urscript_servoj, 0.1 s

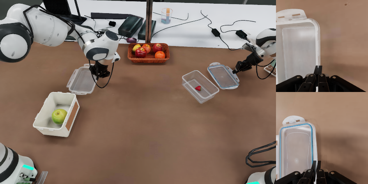R joints -28 53 20 -83 15 128 -39, 705 -600 30, 5 46 -88, 25 -86 -44, 5. L joints -22 38 -11 -99 34 124 -48, 572 296 48, 4 37 -93, -5 -93 -37, 2. Camera -186 -20 863, 63 5 -78, 7 -100 0
servoj([-0.4954, 0.9172, 0.3429, -1.4460, 0.2604, 2.2381, -0.6792]) # right
rq_move(240) # right
servoj([-0.3793, 0.6661, -0.1912, -1.7307, 0.5913, 2.1597, -0.8441]) # left
rq_move(249) # left

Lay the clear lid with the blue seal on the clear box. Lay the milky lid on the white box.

servoj([-0.4866, 0.9132, 0.3384, -1.4240, 0.2520, 2.2197, -0.6659]) # right
rq_move(254) # right
servoj([-0.3701, 0.6306, -0.1972, -1.7616, 0.5828, 2.1588, -0.8382]) # left
rq_move(254) # left
